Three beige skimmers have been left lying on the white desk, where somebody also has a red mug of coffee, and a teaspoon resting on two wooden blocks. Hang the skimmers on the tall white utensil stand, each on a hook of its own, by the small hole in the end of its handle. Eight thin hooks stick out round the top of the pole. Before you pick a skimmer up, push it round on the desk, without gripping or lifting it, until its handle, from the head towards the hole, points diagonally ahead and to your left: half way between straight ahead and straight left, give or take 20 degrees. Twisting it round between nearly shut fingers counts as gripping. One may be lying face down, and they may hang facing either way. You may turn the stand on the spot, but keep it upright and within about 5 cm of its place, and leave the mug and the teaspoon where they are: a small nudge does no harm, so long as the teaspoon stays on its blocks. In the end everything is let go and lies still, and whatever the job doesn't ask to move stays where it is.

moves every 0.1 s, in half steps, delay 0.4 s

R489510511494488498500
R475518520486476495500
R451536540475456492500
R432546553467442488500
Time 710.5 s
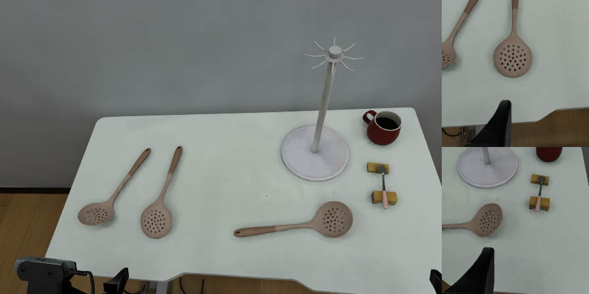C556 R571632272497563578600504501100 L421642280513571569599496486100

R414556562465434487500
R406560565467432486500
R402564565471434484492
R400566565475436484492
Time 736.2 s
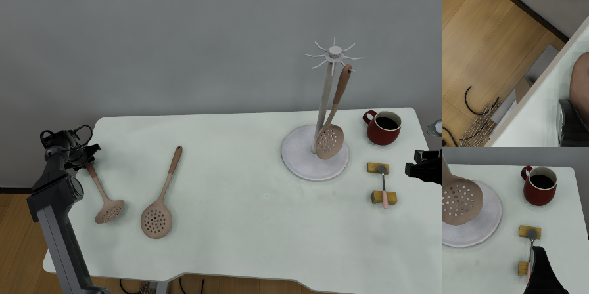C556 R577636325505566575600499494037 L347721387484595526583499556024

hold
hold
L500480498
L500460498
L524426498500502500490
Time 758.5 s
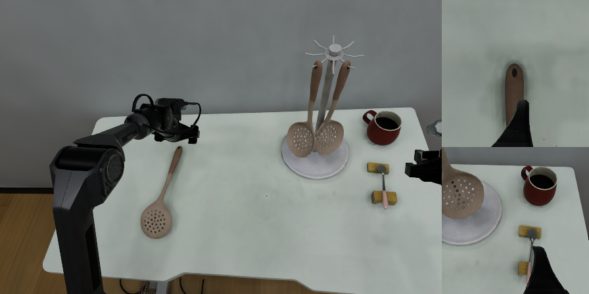C556 R577636325505566575600499494037 L436696386504595531599502483078

L488526495490500503500
L496506498
L498496498
L498494498
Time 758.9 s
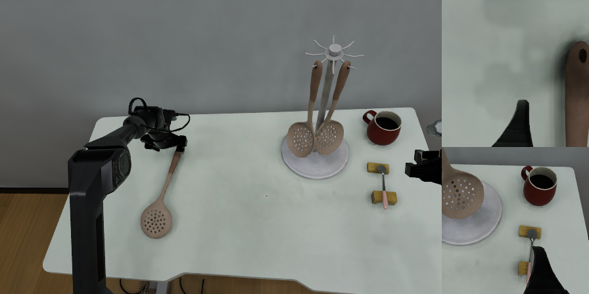C556 R577636325505566575600499494037 L425711386500599516599503483078

L498496496
L498496496
L498496498
L498496498
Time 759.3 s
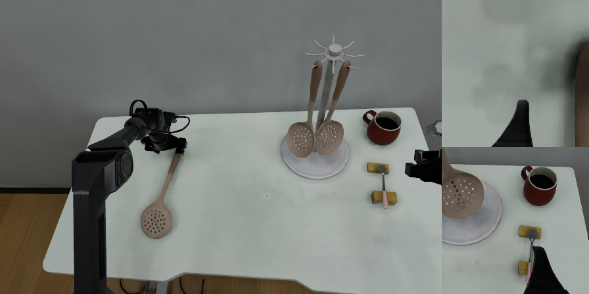C556 R577636325505566575600499494037 L425712387499599515599503483078

hold
hold
hold
L504516506
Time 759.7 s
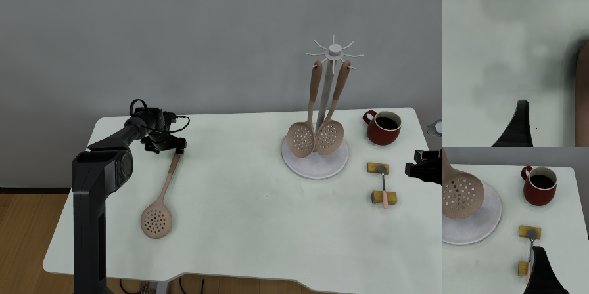C556 R577636325505566575600499494037 L425712386499599514599503483078

L509534511502502500500
L507546510
L504552506
L491536509
L477520514
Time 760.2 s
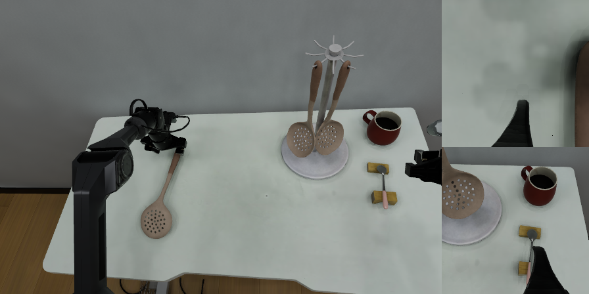C556 R577636325505566575600499494037 L425713387499599514599503483078

L449506516504490500500
L429500515504480500500
L408500509504468500500
L400504499502460500500
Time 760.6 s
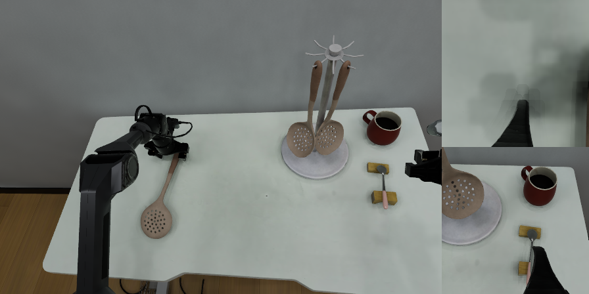C556 R577636325505566575600499494037 L425720386499599512598503482078

L395506490500456500500
L393506484500454500500
L394504476500454500500
L394504470500454500500
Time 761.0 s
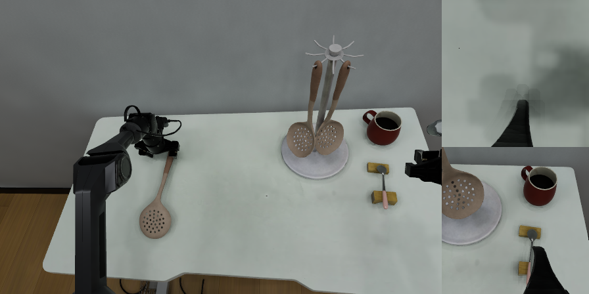C556 R577636325505566575600499494037 L413719388498599514600503495078

L397502465500456500500
L399500463502456502500
L401500457502456502500
L400500449502456502500
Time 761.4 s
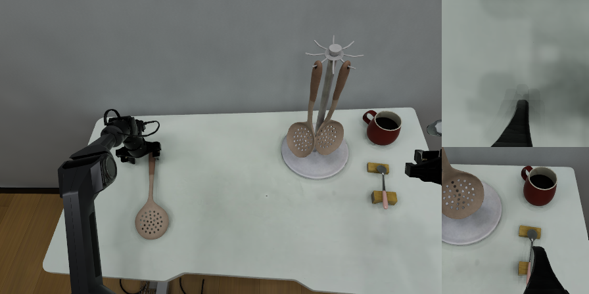C556 R577636325505566575600499494037 L397720385494599512598503520078

L406500445502456502500
L410500442502456502500
L428500453504466502500
L445502462502478502500
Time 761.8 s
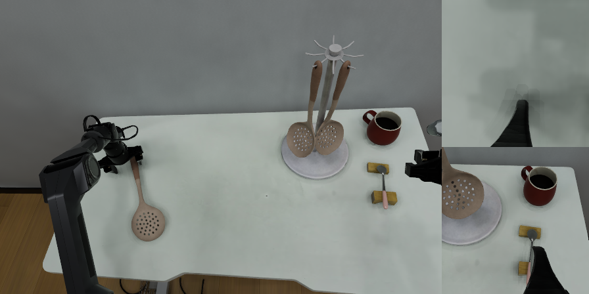C556 R577636325505566575600499494037 L382720378491599509590504542078

L481500489500488498500
L509500509497494492500
L525500518495496488480
L534504520495498484480
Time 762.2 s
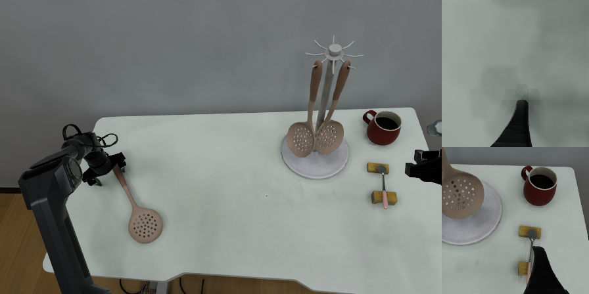C556 R577636325505566575600499494037 L370720370489599507580504559079

L533508516495500486478
L529510512495502490487
L521508507498502494493
L516506503
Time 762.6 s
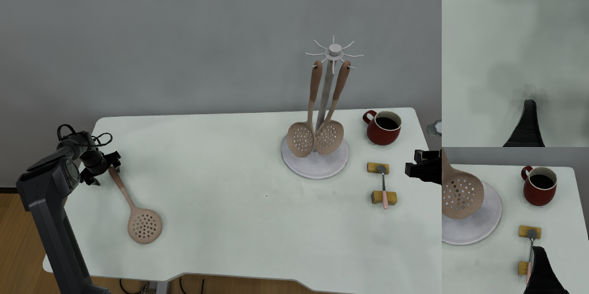C556 R577636325505566575600499494037 L370719372492600506578502562060

L510504501
L508504501
L508504501
L510504501
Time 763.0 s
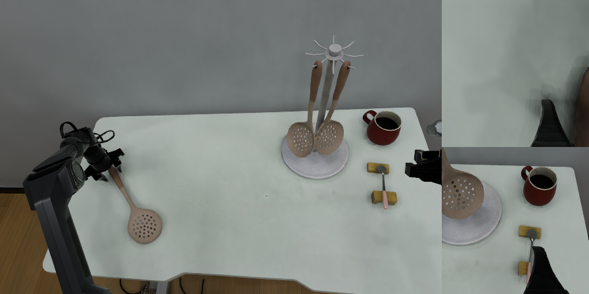C556 R577636325505566575600499494037 L373720373496600505578500562047

L508504501
L506504500
L502504500
hold
hold
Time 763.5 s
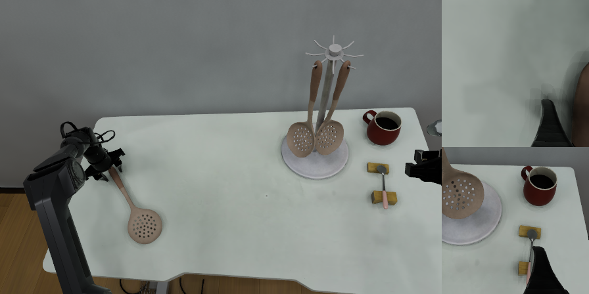C556 R577636325505566575600499494037 L373720374496600505579500562047

hold
hold
L500498500500500500460
L500498500500500500460
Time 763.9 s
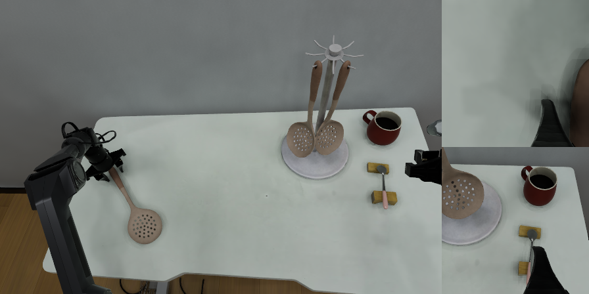C556 R577636325505566575600499494037 L374721373497600505579500562047

L500500500500500500469
L498500500500500500477
L498500500500500500477
L498500500500500500477
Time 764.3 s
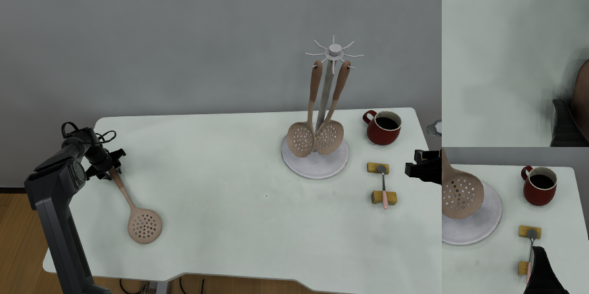C556 R577636325505566575600499494037 L374721374497600505579500561024

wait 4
L498480500
L498460500
L522428496504502496490
L544398497507504491490
L582386494515510485490
L610388496523516480490
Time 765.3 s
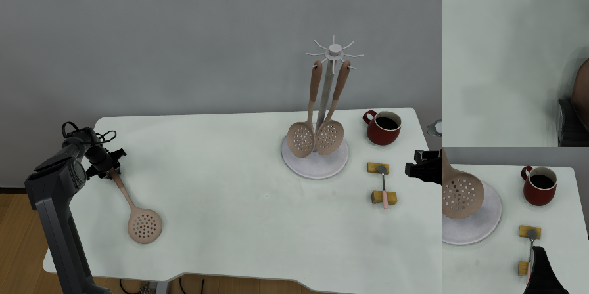C556 R577636325505566575600499494037 L374720374497600504579500561025

L630400493526518478490
L634408496533518480490
L636412494535516481490
L638414492537516483490
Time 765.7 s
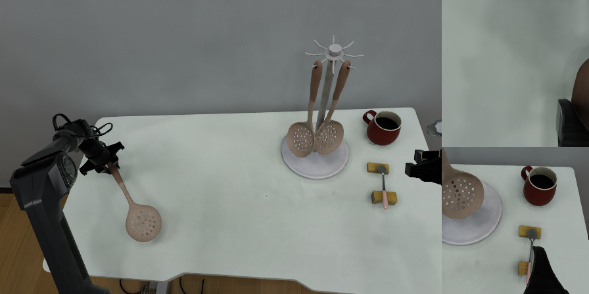C556 R577636325505566575600499494037 L384705371505600509581491558025

L638416492537516485490
L638418490539514487490
L637420488539514491490
L635420486540514495490
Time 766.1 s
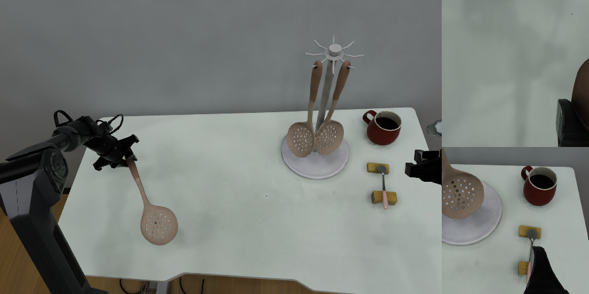C556 R577636325505566575600499494037 L405691369518596524584473546025

L635420484542514499490
L633420482542514501490
L631420480544514505490
L631420478547516509490
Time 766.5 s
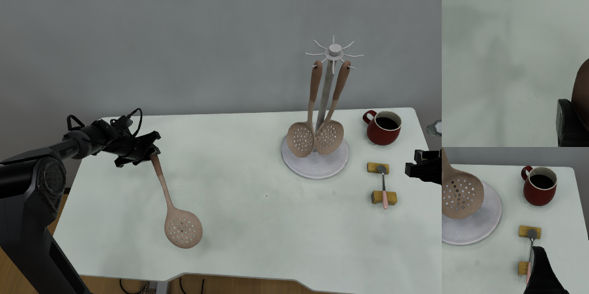C556 R577636325505566575600499494037 L428680367526588540586460531025

L629420477549516508490
L628418475553516508490
L626416473555516508490
L626414473557516508490
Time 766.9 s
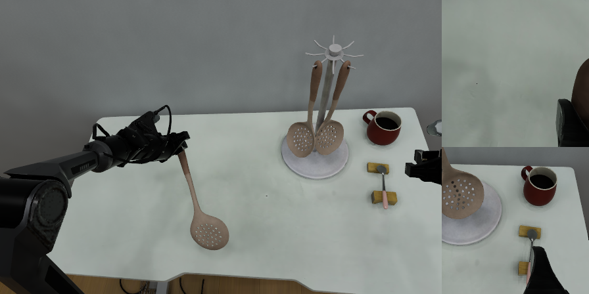C556 R577636325505566575600499494037 L451669363529578555590458512025

L624412471557512506490
L620412471557510506490
L618412469555504508490
L620414469553502508490
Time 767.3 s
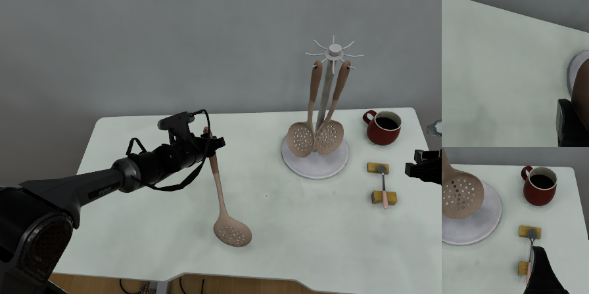C556 R577636325505566575600499494037 L474658358533562571592463489025

L620412469551496510490
L618412469551492512490
L616410471549486514490
L614408474547482515490
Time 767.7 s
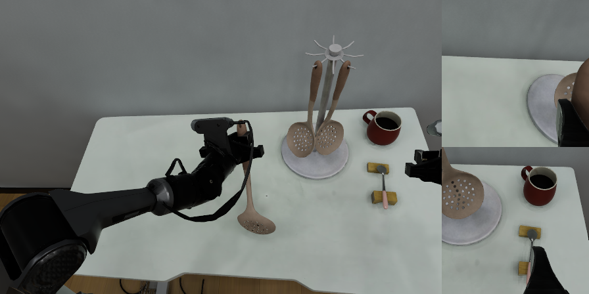C556 R577636325505566575600499494037 L495646353537542583592473473025

L605412486541478513490
L594414499537478513490
L561434518527482510490
L534452530517488507490
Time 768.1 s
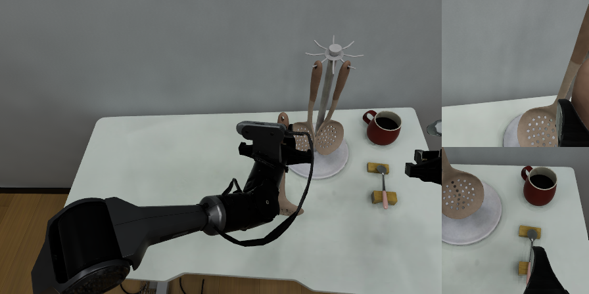C556 R577636325505566575600499494037 L517634348532522592595489470025

L512472533510492503490
L502482534506494500490
L498486524504496500490
L495486514
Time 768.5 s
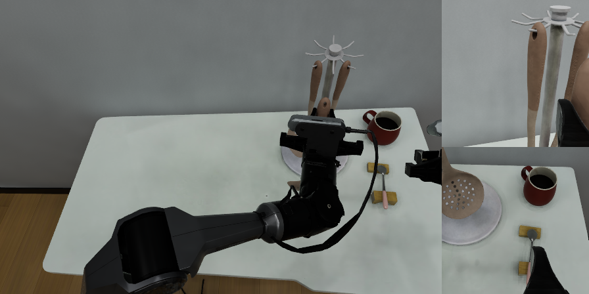C556 R577636325505566575600499494037 L532625349524509597597499476025

L496486506
L500484502
L500484500
L500484500
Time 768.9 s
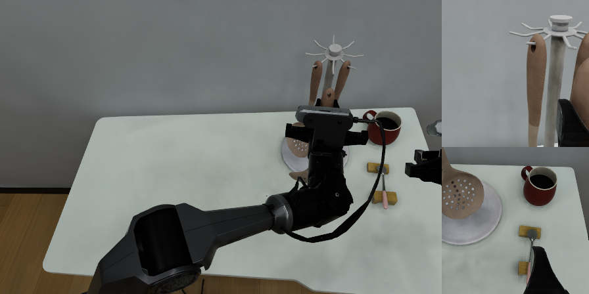C556 R577636325505566575600499494037 L532625354522508597598500478025

L498488500
L498488500
L498488500
L498490500
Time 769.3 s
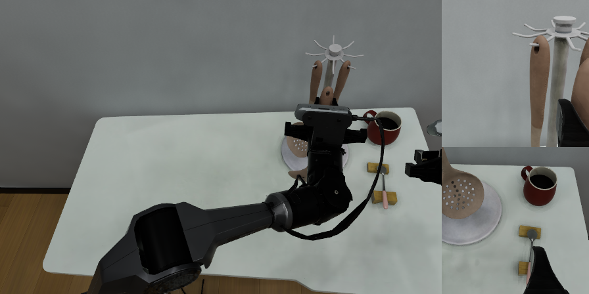C556 R577636325505566575600499494037 L533624354522508597598501478025

L498490500
L498492500
L498494500
L498496500
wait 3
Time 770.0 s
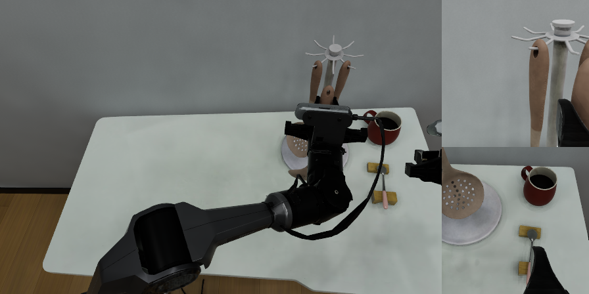C556 R577636325505566575600499494037 L533624354522507597598501478025

L503500510502502500490
L507502518502506502490
L512504525
L516508527
L516512529
L518520529
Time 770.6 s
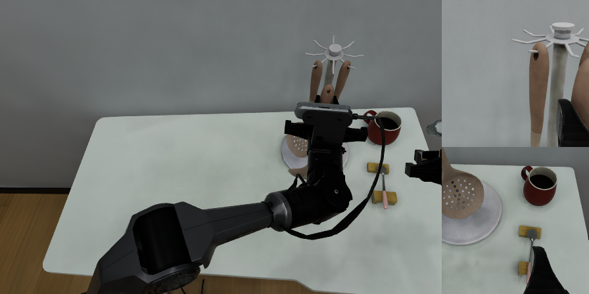C556 R577636325505566575600499494037 L533623354523506597597501477025

L520522525
L520524525
L516524523
L512526523
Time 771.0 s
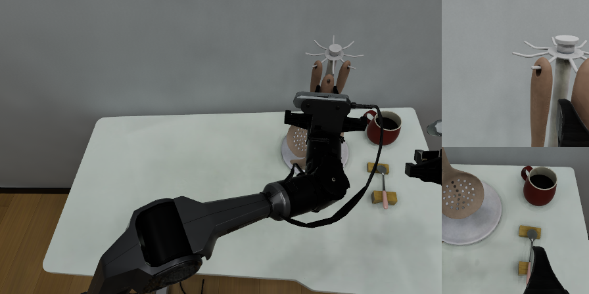C556 R577636325505566575600499494037 L534621359523505597597499477025

L509524515
L509524507
L508522501
L508522499
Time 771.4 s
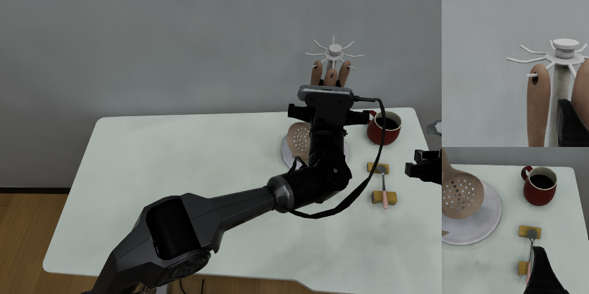C556 R577636325505566575600499494037 L536621363524504597597500476025

L508522499
L508522499
L506518500
L504510500
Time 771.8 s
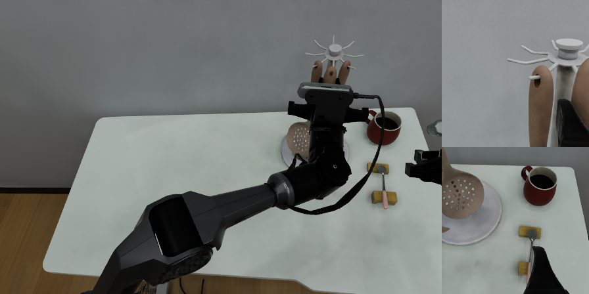C556 R577636325505566575600499494037 L536622364524504597597500476025

hold
hold
hold
L502502502
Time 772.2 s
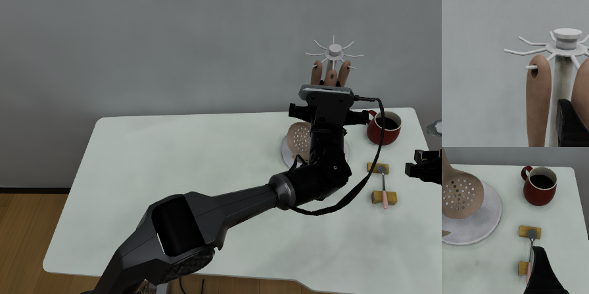C556 R577636325505566575600499494037 L536624364524506597597501475025

L504506504
L505506508
L505506510
L503504514
L501504516
L499504514
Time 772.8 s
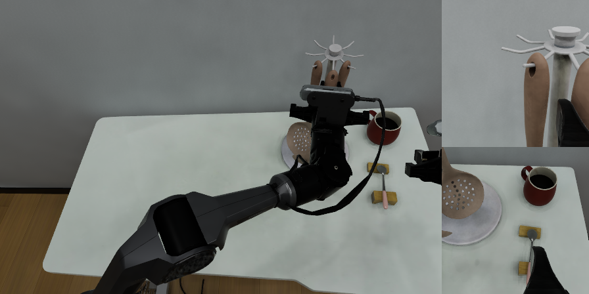C556 R577636325505566575600499494037 L537625364525506597597501475024

L499502508
L498502504
hold
hold
